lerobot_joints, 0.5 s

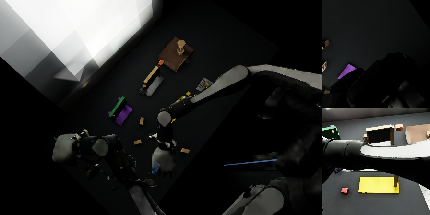R joints -13 -137 116 -120 61 21, 250 263 63, -51 -26 -82, -46 89 0, 14, tips -48 -91 64, -48 -51 68, -30 -74 2, -42 -74 -12, -52 -71 -29. L joints 7 -43 79 62 57 -3, 518 447 208, 14 -12 -98, 69 72 0, 30, tips 11 -97 78, 11 -41 79, 18 -73 14, 36 -72 6, 55 -70 -2. Camera 239 317 1011, 19 -21 -96, -76 -65 0
{"right_j1.pos": -13.3, "right_j2.pos": -137.4, "right_j3.pos": 115.9, "right_j4.pos": -120.0, "right_j5.pos": 61.2, "right_j6.pos": 20.9, "right_grip.pos": 15, "right_thumb_x.pos": -48.1, "right_thumb_y.pos": -91.4, "right_thumb_z.pos": 63.8, "right_index_x.pos": -47.9, "right_index_y.pos": -50.5, "right_index_z.pos": 68.4, "right_middle_x.pos": -29.9, "right_middle_y.pos": -74.4, "right_middle_z.pos": 2.2, "right_ring_x.pos": -41.6, "right_ring_y.pos": -73.6, "right_ring_z.pos": -11.5, "right_little_x.pos": -52.2, "right_little_y.pos": -71.3, "right_little_z.pos": -29.4, "left_j1.pos": 7.3, "left_j2.pos": -43.2, "left_j3.pos": 79.4, "left_j4.pos": 62.4, "left_j5.pos": 57.3, "left_j6.pos": -2.9, "left_grip.pos": 30, "left_thumb_x.pos": 10.6, "left_thumb_y.pos": -97.0, "left_thumb_z.pos": 77.8, "left_index_x.pos": 11.2, "left_index_y.pos": -41.2, "left_index_z.pos": 78.9, "left_middle_x.pos": 18.4, "left_middle_y.pos": -73.0, "left_middle_z.pos": 14.5, "left_ring_x.pos": 36.4, "left_ring_y.pos": -72.3, "left_ring_z.pos": 5.6, "left_little_x.pos": 55.3, "left_little_y.pos": -70.4, "left_little_z.pos": -1.8}

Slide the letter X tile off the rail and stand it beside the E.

{"right_j1.pos": -15.5, "right_j2.pos": -140.1, "right_j3.pos": 121.1, "right_j4.pos": -118.8, "right_j5.pos": 63.0, "right_j6.pos": 17.5, "right_grip.pos": 0, "right_thumb_x.pos": -48.2, "right_thumb_y.pos": -91.5, "right_thumb_z.pos": 63.8, "right_index_x.pos": -47.9, "right_index_y.pos": -50.5, "right_index_z.pos": 68.4, "right_middle_x.pos": -29.9, "right_middle_y.pos": -74.4, "right_middle_z.pos": 2.2, "right_ring_x.pos": -41.6, "right_ring_y.pos": -73.6, "right_ring_z.pos": -11.5, "right_little_x.pos": -52.2, "right_little_y.pos": -71.3, "right_little_z.pos": -29.4, "left_j1.pos": 7.3, "left_j2.pos": -43.2, "left_j3.pos": 79.4, "left_j4.pos": 62.4, "left_j5.pos": 57.3, "left_j6.pos": -2.9, "left_grip.pos": 37, "left_thumb_x.pos": 10.6, "left_thumb_y.pos": -97.0, "left_thumb_z.pos": 77.8, "left_index_x.pos": 11.3, "left_index_y.pos": -41.9, "left_index_z.pos": 78.7, "left_middle_x.pos": 18.4, "left_middle_y.pos": -73.0, "left_middle_z.pos": 14.5, "left_ring_x.pos": 36.4, "left_ring_y.pos": -72.3, "left_ring_z.pos": 5.6, "left_little_x.pos": 55.3, "left_little_y.pos": -70.4, "left_little_z.pos": -1.8}
